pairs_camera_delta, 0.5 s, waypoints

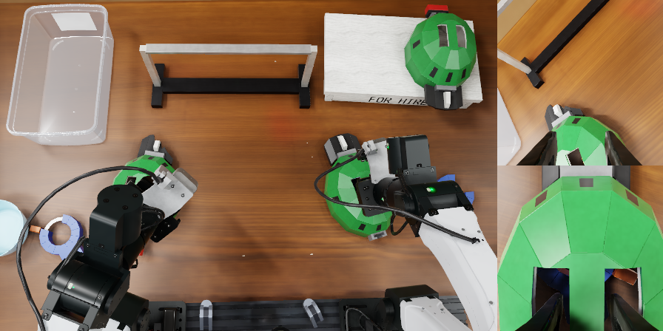R 242 48 843, -10 -1 100, 96 -25 9, 33. L -145 31 730, 23 -53 82, 71 66 23, 33. Camera 894, 0 -31 -95

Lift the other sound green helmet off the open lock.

R: position x=+0 y=+0 z=+0 rotation rx=+0.1 ry=-0.3 rz=-0.1 grip=-33 | L: position x=+16 y=-2 z=-17 rotation rx=-1.8 ry=+12.5 rz=-5.5 grip=+1
